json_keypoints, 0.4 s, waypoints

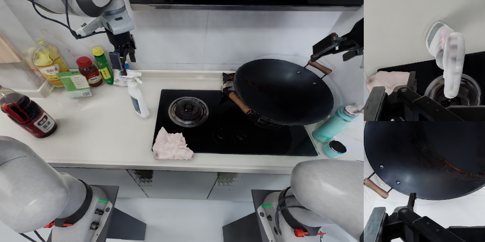R 352 -418 392, 49 -3 -87, -1 100 -4, 88. L 454 228 277, -2 0 -100, 98 -17 -2, 88. Camera -102 -3 687, 59 3 -81, 3 -100 -1
{"right": {"points": [293.5, -414.7, 496.7, 353.0, -472.3, 394.4, 352.0, -364.4, 390.1]}, "left": {"points": [456.1, 228.4, 397.1, 506.9, 218.7, 276.2, 400.9, 237.3, 278.1]}}

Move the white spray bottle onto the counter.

{"left": {"points": [457.9, 228.2, 398.9, 510.1, 217.6, 278.6, 404.7, 239.5, 279.1]}}
